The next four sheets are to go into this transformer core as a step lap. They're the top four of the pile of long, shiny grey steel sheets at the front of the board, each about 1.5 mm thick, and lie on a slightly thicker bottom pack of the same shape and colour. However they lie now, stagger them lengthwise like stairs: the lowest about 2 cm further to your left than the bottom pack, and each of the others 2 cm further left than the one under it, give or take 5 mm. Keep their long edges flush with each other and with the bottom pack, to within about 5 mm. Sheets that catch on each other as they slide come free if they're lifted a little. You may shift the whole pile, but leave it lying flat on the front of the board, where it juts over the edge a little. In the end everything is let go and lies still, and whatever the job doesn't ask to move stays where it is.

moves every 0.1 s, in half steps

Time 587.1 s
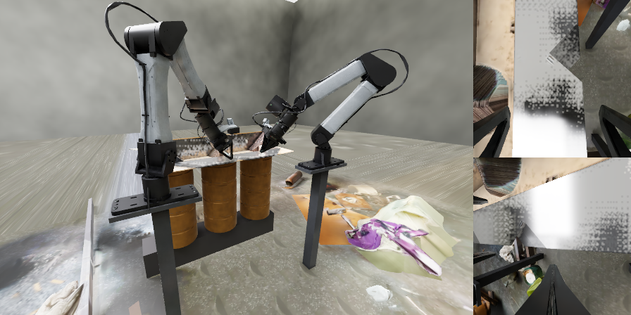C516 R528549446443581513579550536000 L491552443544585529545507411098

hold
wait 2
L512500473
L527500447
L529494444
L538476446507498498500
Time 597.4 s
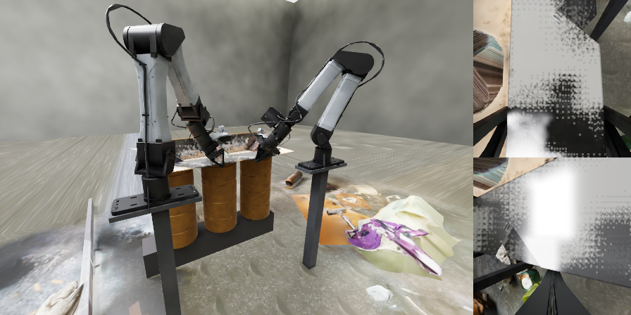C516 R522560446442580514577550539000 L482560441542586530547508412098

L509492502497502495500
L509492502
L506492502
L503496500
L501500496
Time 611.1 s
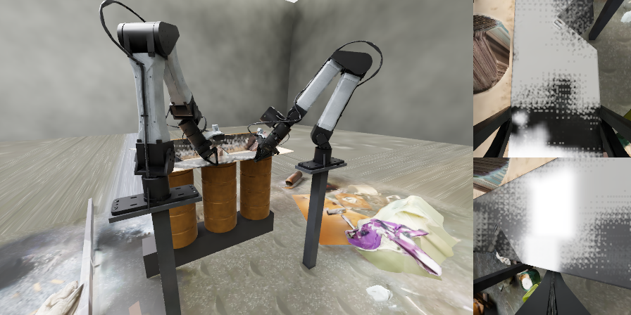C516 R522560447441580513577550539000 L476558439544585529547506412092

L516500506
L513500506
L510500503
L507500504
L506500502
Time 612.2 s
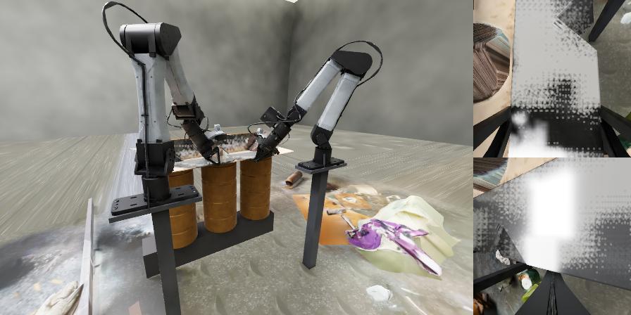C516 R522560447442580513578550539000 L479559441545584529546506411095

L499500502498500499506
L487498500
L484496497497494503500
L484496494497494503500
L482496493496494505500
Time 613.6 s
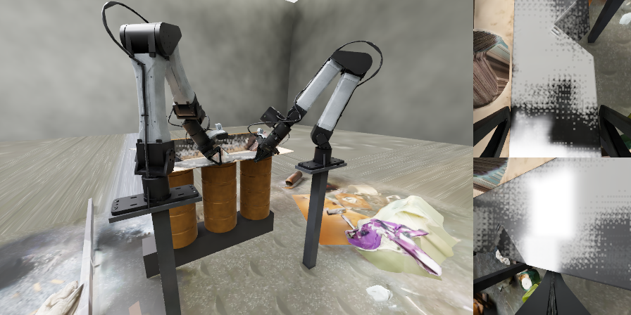C516 R522560447442580513578550539000 L480558441545584529545507411097

L495502496
L498504496
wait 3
L500502500
L499502502
hold
hold
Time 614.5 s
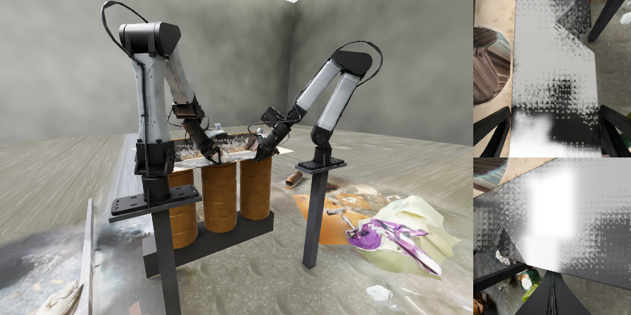C516 R522560447442580513577550539000 L479558440544585529546507411097

hold
hold
hold
L502504501
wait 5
L502504501
L502504501
hold
hold
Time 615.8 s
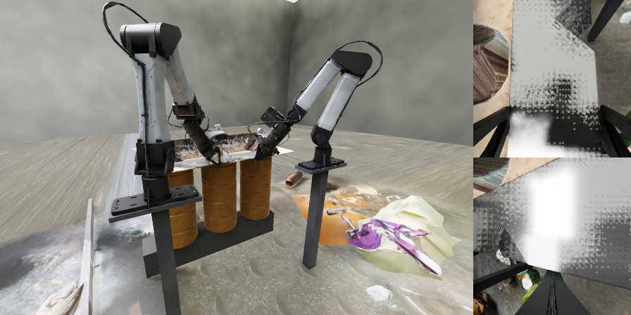C516 R522560447441580513577550539000 L479558440544585529546506411098

hold
hold
hold
L500498503
hold
hold
L500498503
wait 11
L500498500502502501500
L500498500503504503500
hold
hold
hold
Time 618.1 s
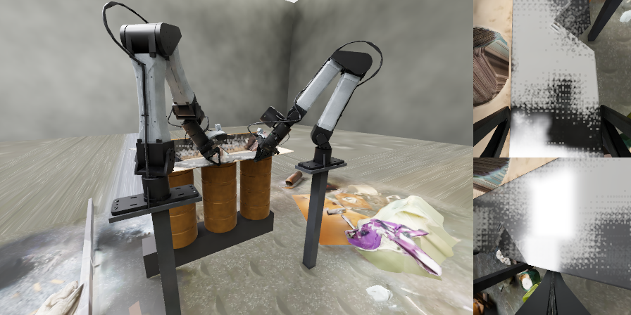C516 R522560447441580513577550539000 L479558440545585529544507411098

hold
L500498500500500500483
L500500500500500500483
L500500500500500500490
L500500500500500500490
L500500500500500500490
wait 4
L495500496
L491502489
L483502486
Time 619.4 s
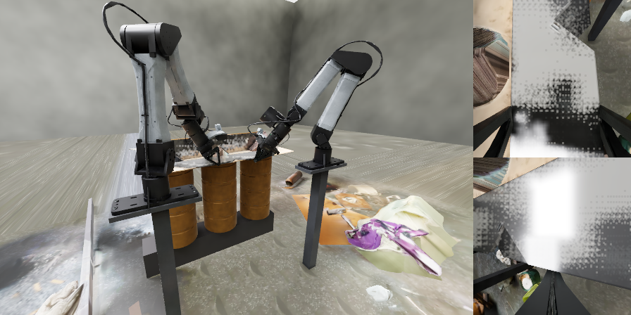C516 R522560447441580513577550539000 L479558441545585529544508410091

L477502483
L471502478
L467502477
L464502475
L464502475
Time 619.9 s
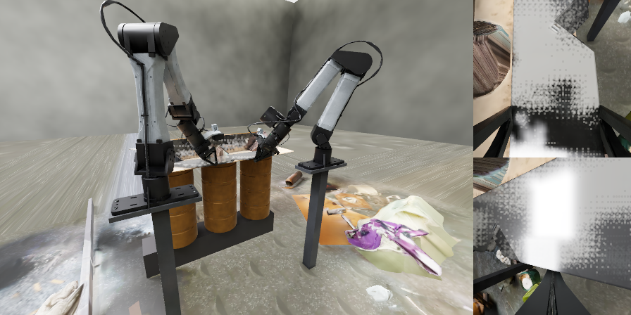C516 R522560447441580513577550539000 L475558439546584529544507410092

L470502477
L473502480
L473502480500502506490
L473502477
L471502478500502506490
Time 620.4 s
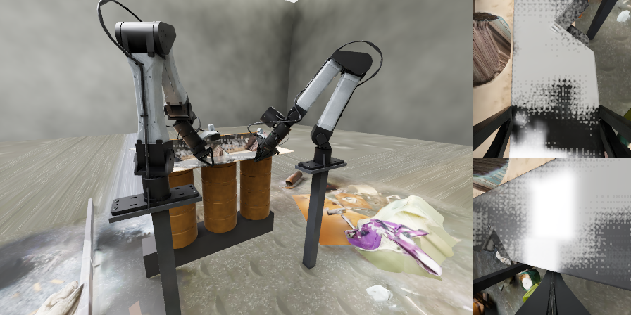C516 R522560447441580513577550539000 L472558438547584529544507410092

L472502481500502506490
L475502484500502506490
L478502486500502506490
L481502489500502506490
L482502490502502507490
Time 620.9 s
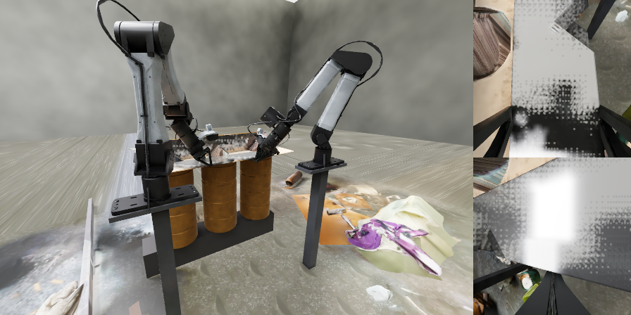C516 R522560447441580513577550539000 L471558437548583528544506410092

L483504489501502508490
L484504491501502508490
L484504491501502508490
L485504490502502507490
L487504491502502507490
L492502494502502507490
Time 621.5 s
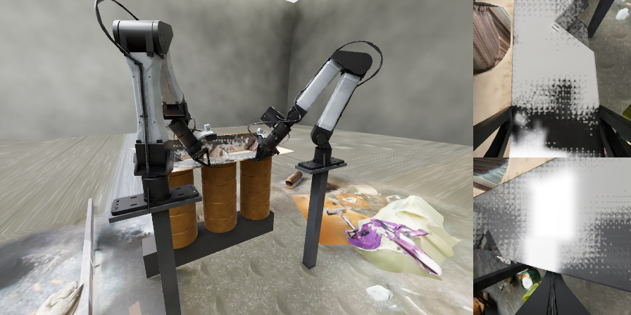C516 R522560447441580513577550539000 L469558436547584529543506410092

L497502497
hold
hold
L500500500500500503514
L499500502500500503508
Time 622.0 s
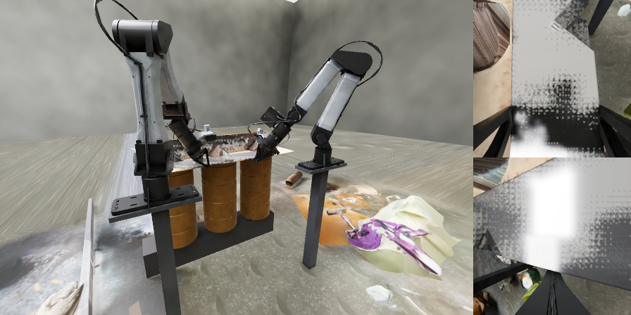C516 R522560447441580513577550539000 L468558436544585529542509410095

L500498503500500500506
L506498502497496495500
L509496502496492492500
L512494502495486490500
L512494502495486490500
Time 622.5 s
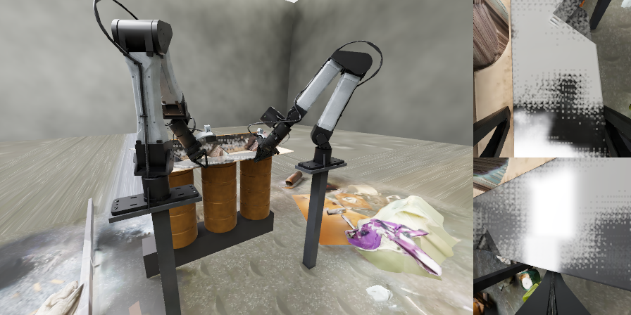C516 R522560447442580513577550539000 L467558436542586529540511409098

L512494502493486489500
L510494503493486489500
L512494505495486488500
L512494505495486488500
L512494505495486488500
L512494505495488488500
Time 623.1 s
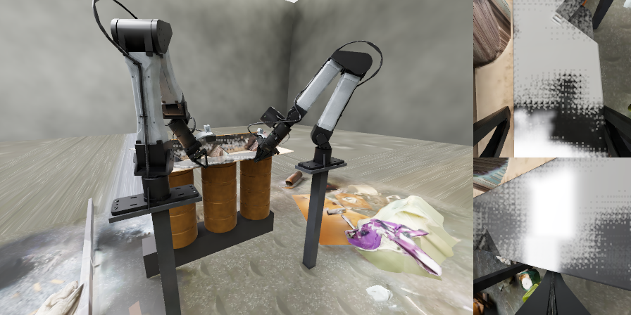C516 R522560447442580513577550539000 L467558435541586530542511410098

L513494503496490489500
L513494503498494490500
L512496502499498492500
L510496503501500493500
L507496501
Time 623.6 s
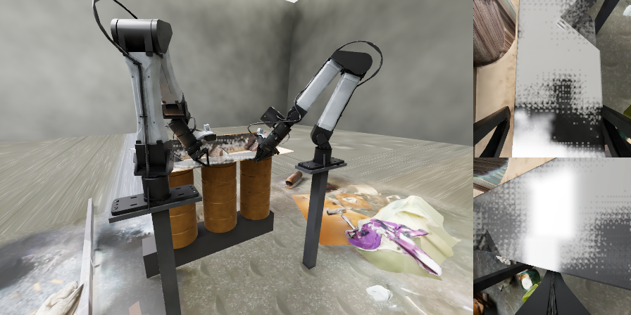C516 R522560447442580513577550539000 L468558436543585530547508412098

L506498500
hold
hold
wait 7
L500502494
L501502493500504503500
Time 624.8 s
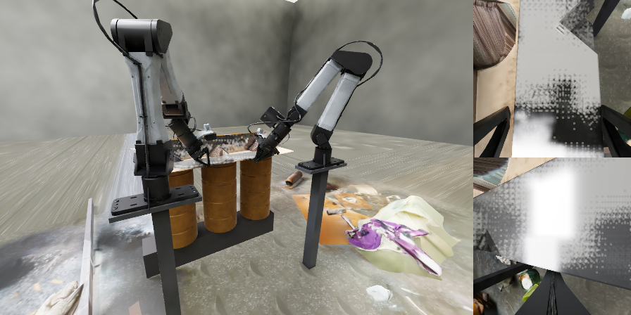C516 R522560447442580513577550539000 L468557436544584531547507412098

L501502496
hold
hold
L497502497
L497502497
L497502497
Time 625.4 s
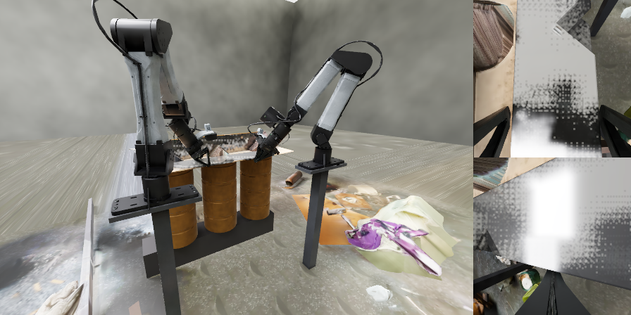C516 R522560447442580513577550539000 L469557436544584530546508411098

L497502497
hold
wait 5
L498502499
hold
hold
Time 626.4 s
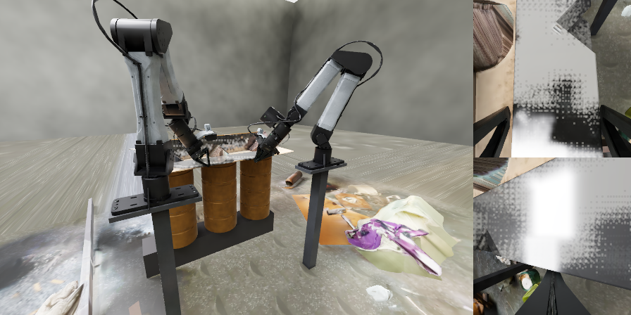C516 R522560447442580513577550539000 L469558436544585530545509411098

hold
hold
hold
L500502500
L501502498
hold
hold
hold
hold
L500502500498498499500
L500502500497496497500
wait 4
L500500500498498499482
L500500500498498499482
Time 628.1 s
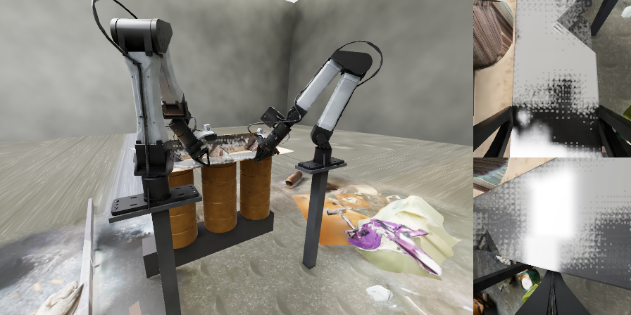C516 R522560447442580513577550539000 L468558436544585530546508412091

L500500500498500499490
L500500500500500500490
L500500500500500500490
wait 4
L495502496
L489502491
L482502487
L479502482
L473502480
L470502480
L468502478
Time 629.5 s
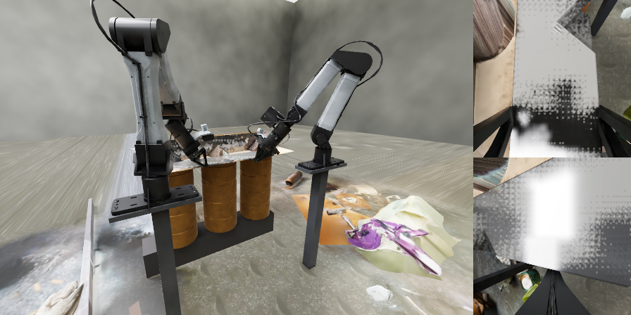C516 R522560447442580513577550539000 L466558434545584531547507412091

L468502478
L473502480
L474502481
L476502482499504504490
L474502481499504504490
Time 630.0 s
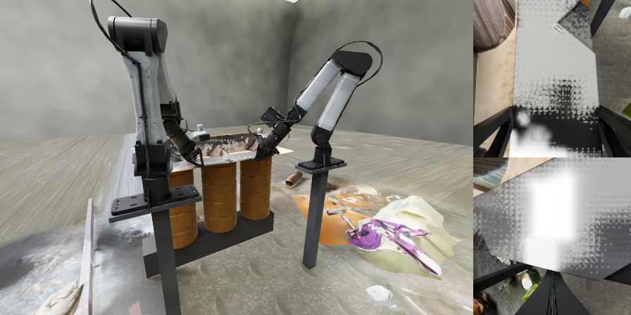C516 R522560447442580513577550539000 L463558433546583531546507412091

L473504482499504504490
L473504482499504504490
L478504486500504506490
L481502489500504506490
L482504490499504507490
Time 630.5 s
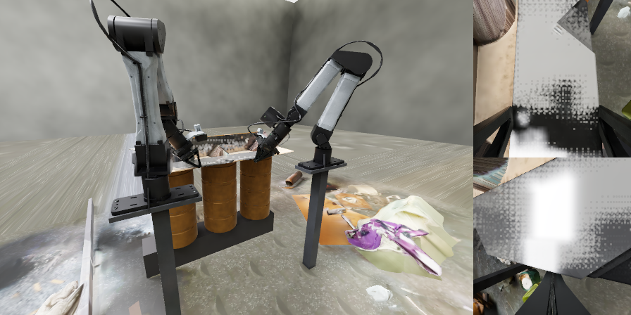C516 R522560447442580513577550539000 L461557432547583530546506412091

L485504490499504507490
L487504491499504507490
L487504491499504507490
L487504491499504507490
L488504492499504507490
L490502494500502506490
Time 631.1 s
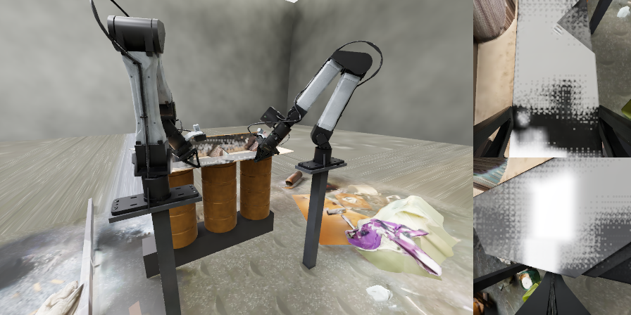C516 R522560447442580513577550539000 L460557431547583530546506411091

L493502496500502506490
L495502496
L497502497
L497502497
hold
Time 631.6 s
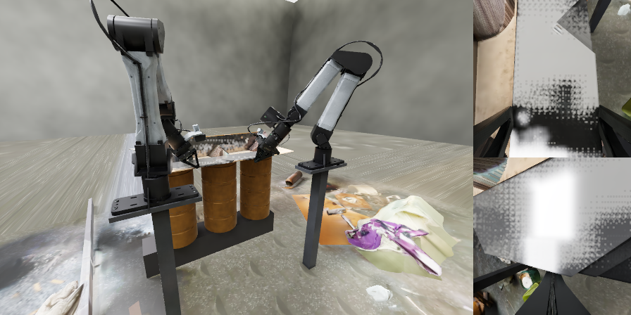C516 R522560446442580512577550539000 L459558431546584530546507411091

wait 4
L498502499
hold
L496502499
L496502499
L496502499
L496502499
hold
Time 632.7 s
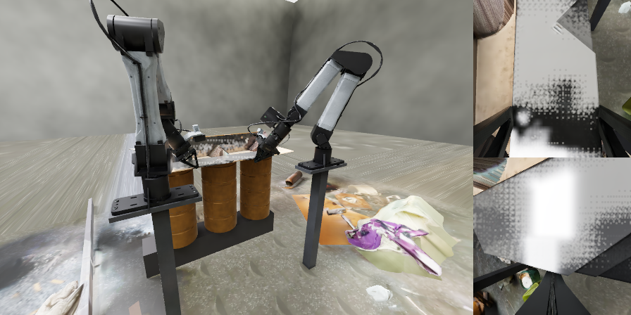C516 R522560446442580512577550539000 L458558430545584530546507411091

hold
hold
hold
hold
hold
hold
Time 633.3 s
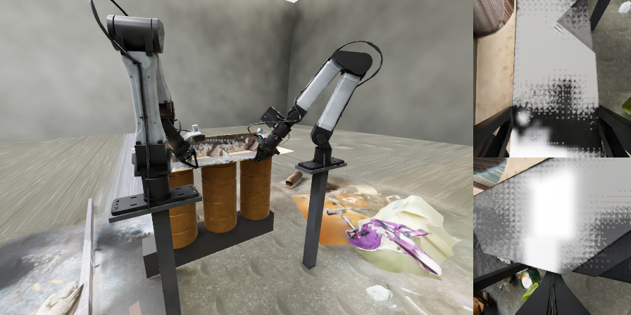C516 R522560446442580512577550539000 L458558430545584530546507411091

L499500502500502500514
L497500503500500500508
L499500504498498499506
R500500494 L509496505496492492500
R500500494 L513494506496490489500
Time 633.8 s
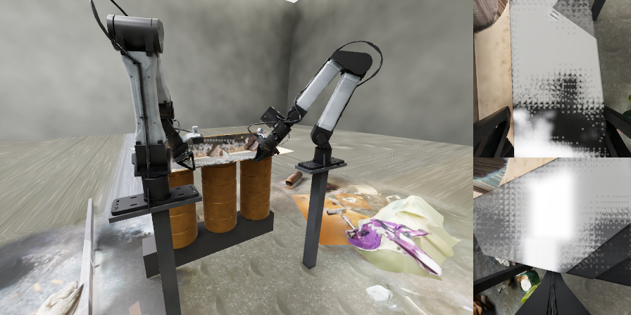C516 R522560447442580515578549539000 L456559430541586530541512409097

R500500494 L516492506496490486500
R500500494 L516492506496490486500
R500500494 L516492506496490486500
R500500494 L516492506496490486500
R500500494 L513494506498490487500
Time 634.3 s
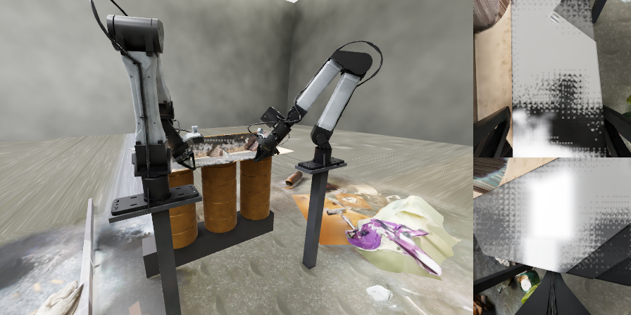C516 R522560447442580515578549539000 L456558430543586530543510410097

R500500494 L508494506498492490500
R500500494 L503496505500494494500
R498500496 L500496506
L500496506
L498498506
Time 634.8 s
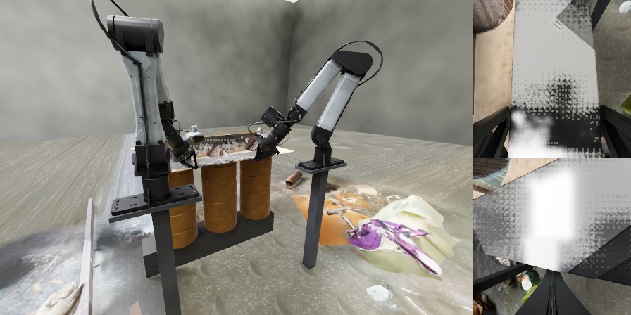C516 R522560447442580514577550539000 L457558430545584529546506412097

L498498506
L497498503
hold
L497498503
L497498503
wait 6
L500500503500502500500
L500502503499500502500
L500504503
L499506502
L497504503
L497504503
L499506502
L499506502
L499504502
hold
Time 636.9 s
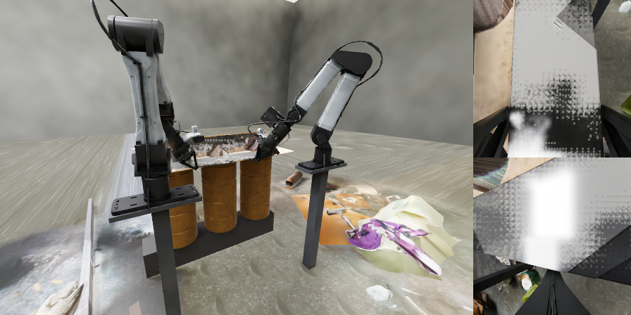C516 R522560447442580514577550539000 L457559430545584529546506412098

hold
hold
L499500502500500500483
L499500502500500500483
L500500500500500500489
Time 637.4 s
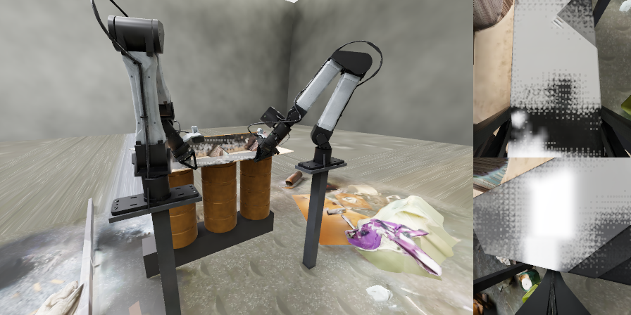C516 R522560447442580514577550539000 L457559430544585529546506412092

L500500500500500500490
L499500502500500500490
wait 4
L503500503
L507502504
L510502506
L512500508500502500490
L512500508
L510502506
L510502506
L510502506
L510502506
L510502506
L510502506
L510502506
L510502506
L510502506
L510502506
L510502506
L510502506
L510502506
L510502506
L510500506
L510498506
L510498506
L510498506
L510498506
L510498506
L510498506
L510498506
L510498506
L510498506
L510498506
L510498506
L510498506
L510498506
L510498506
L510498506
L510498506
L510498503
L511498499
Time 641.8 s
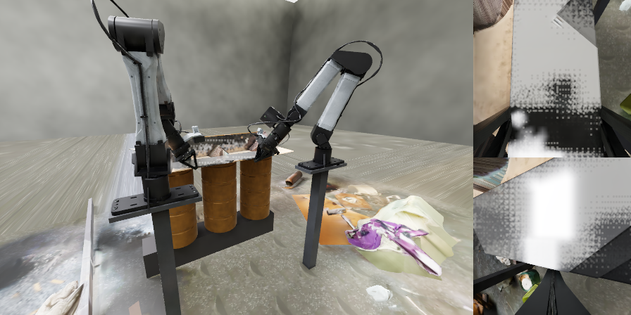C516 R522560447442580514577550539000 L457559430544585528546505412092

L511498499
L511498499
L510498501
L509500502
L509500502
L509500505
L509500505
L509500505
L509500505
L509500505
L509500505
L509500505
L509500505
L509500505
L509500505
L509500505
L509500505
L509500505
L509500505
L512498505
L515498504
L516498506
L518498507
L516498506
L513498506
L513498506
L513498506
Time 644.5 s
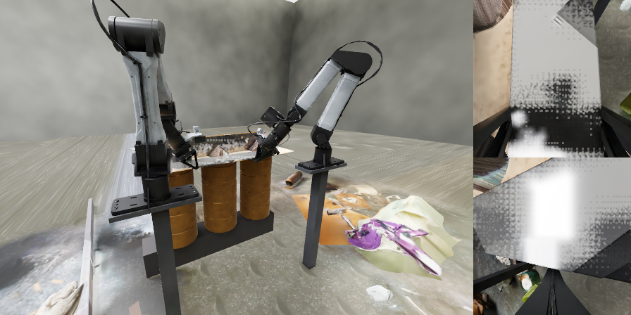C516 R522560447442580514577550539000 L458559430543586528547505412092

L512498505
L512498505
L510498503
L510498503
L510498503
L510498503
L510498503
L510498503
L510498503
L510498503
L509498502503504497490
L509498502503504497490
L509498502503504497490
L507498504
L503498500503506497490
L497498497503508497490
L496498499503508497490
L494498498503510497490
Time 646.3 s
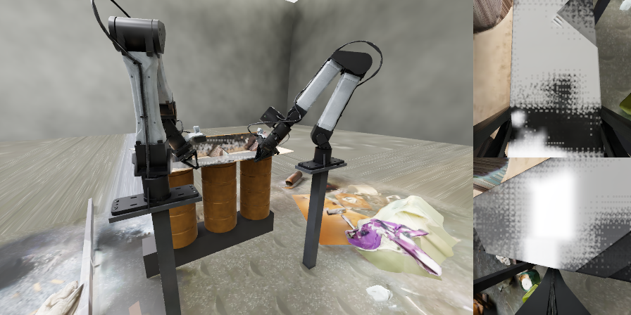C516 R522560447442580514577550539000 L458559431543586528547505412092

L491500495503512497490
L491500495504512498490
L494500495505514497490
L495502496506510500490
L495502496506508500490
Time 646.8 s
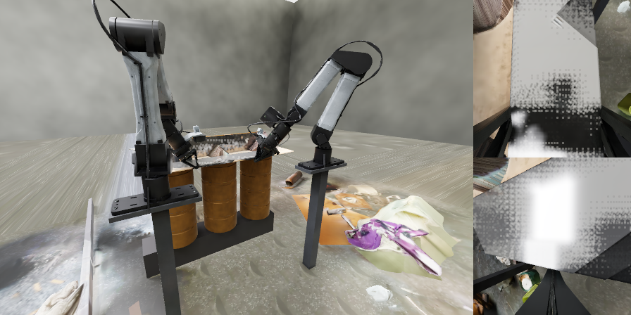C516 R522560447442580514577550539000 L458559431544586527547503412092

L495502496506508500490
L493502496506506500490
L493502496506506500490
L494502495506508500490
L494502495506508500490
L495502496506508500490
L495502496504508501490
L497502497504506501490
